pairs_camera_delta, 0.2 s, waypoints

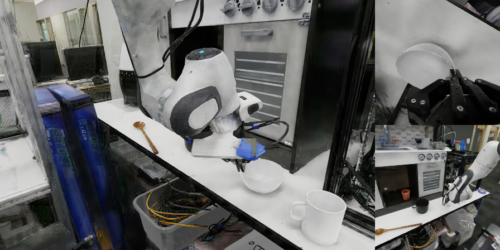R 148 114 657, 35 73 59, -87 3 48, 5. Camera 395, -3 -93 -36

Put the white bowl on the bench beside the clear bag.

position x=+6 y=+3 z=+8 rotation rx=+0.3 ry=-0.6 rz=-0.5 grip=-4
